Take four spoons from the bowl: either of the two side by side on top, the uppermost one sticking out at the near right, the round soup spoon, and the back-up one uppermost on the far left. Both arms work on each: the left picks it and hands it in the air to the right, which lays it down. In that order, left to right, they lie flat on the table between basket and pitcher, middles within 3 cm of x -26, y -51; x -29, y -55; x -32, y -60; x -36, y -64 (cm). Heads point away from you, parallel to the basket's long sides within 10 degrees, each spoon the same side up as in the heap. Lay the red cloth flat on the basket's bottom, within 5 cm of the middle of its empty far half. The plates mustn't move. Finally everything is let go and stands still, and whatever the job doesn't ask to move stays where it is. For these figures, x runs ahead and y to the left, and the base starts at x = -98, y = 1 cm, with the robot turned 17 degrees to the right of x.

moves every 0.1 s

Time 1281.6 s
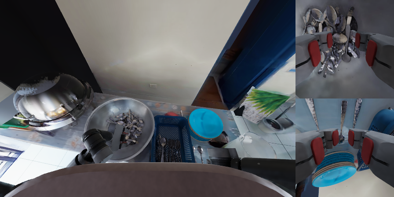C551 R605702272482588544402479503033e566613245 L458699311513595529483531406063e416626235 E500550

R500501500500500500505
hold
L500501500500500500506
hold
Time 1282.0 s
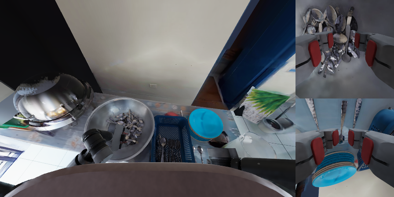C551 R605702272482588544402479503033e566613245 L458699311513595529483531406061e416626235 E500550

R500500500500500500505
L500501500500500500505
hold
hold
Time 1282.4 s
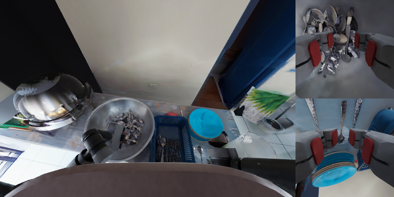C551 R605702272482588544402479503035e566613245 L458699311514595529483531406063e416626235 E500550

L500500500500500500505
hold
hold
R500501500500500500505
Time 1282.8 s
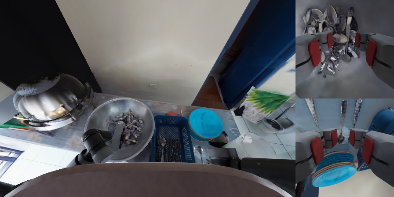C551 R605702272482588544402479503036e566613245 L458699311514595529483531406061e416626235 E500550

hold
L500501500500500500505
hold
R500500500500500500505
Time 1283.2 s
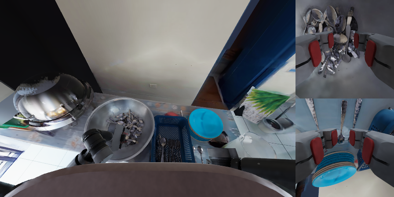C551 R605702272482588544402479503036e566613245 L458699311514595529483531406058e416626235 E500550

L500500500500500500507
hold
R500501500500500500508
L500501500500500500507
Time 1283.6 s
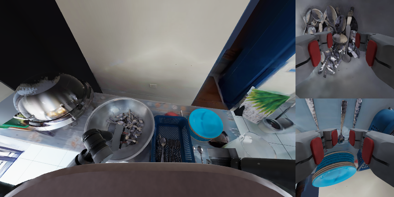C551 R605702272482588544402479503032e566613245 L458699311514595529483531406063e416626235 E500550

hold
R500500500500500500506
L500500500500500500505
hold
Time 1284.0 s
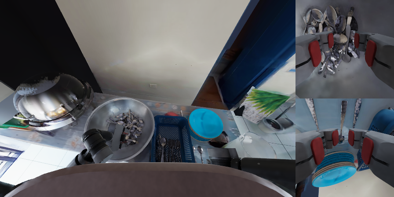C551 R605702272482588544402479503031e566613245 L458699311514595529483531406059e416626235 E500550

hold
hold
hold
hold
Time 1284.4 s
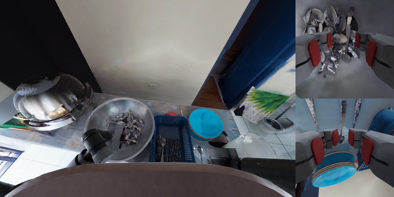C551 R605702272482588544402479503030e566613245 L458699311514595529483531406065e416626235 E500550

R500501500500500500505
hold
L500501500500500500505
hold
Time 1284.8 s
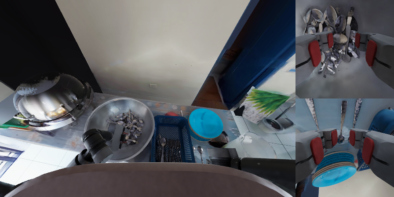C551 R605702272482588544402479503036e566613245 L458699311514595529483531406062e416626235 E500550

hold
L500500500500500500508
hold
hold
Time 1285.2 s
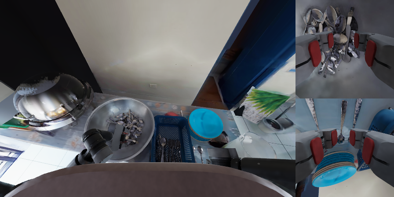C551 R605702272482588544402479503036e566613245 L458699311514595529483531406062e416626235 E500550

L500501500500500500506
hold
R500500500500500500505
L500500500500500500506
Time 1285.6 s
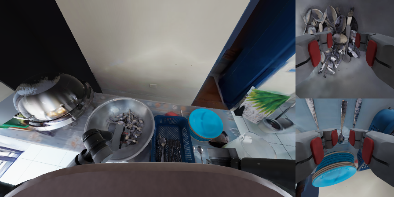C551 R605702272482588544402479503032e566613245 L458699311514595529483531406062e416626235 E500550

hold
R500501500500500500506
L501501500500500500506
hold
